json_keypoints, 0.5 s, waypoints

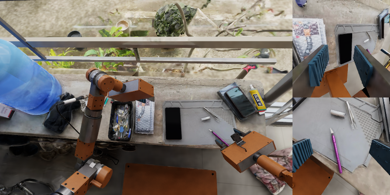R 426 -236 69, 51 32 -80, 57 -82 3, 88. L 554 117 165, 6 -49 -87, 1 -87 49, 37. Camera 304 33 870, 34 12 -93, 8 -99 -10
{"right": {"points": [365.2, -274.8, 165.0, 395.8, -191.5, 67.8, 457.1, -280.3, 70.9]}, "left": {"points": [546.3, 176.0, 269.6, 553.9, 92.2, 179.5, 553.2, 141.3, 151.5]}}

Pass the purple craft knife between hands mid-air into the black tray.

{"right": {"points": [381.1, -264.0, 191.6, 371.5, -199.1, 77.6, 450.5, -272.7, 80.1]}, "left": {"points": [546.4, 176.1, 269.5, 553.9, 92.3, 179.5, 553.3, 141.1, 151.6]}}
